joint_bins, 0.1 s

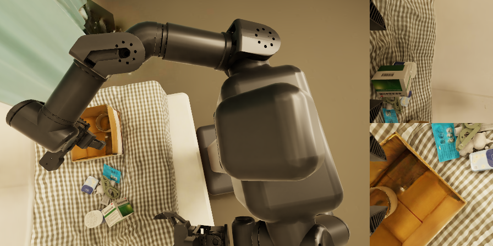R joints -110 -10 121 -60 -102 76 14, 536 -142 175, 3 -6 -100, 70 -71 6, 65. L joints 46 12 7 -148 12 22 -3, 366 229 177, 96 -15 -24, -15 -99 1, 94. Camera 208 31 953, -4 -22 -97, -99 17 0

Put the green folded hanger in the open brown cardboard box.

126 128 128 118 136 122 134 178 128 128 128 128 128 128 128 255
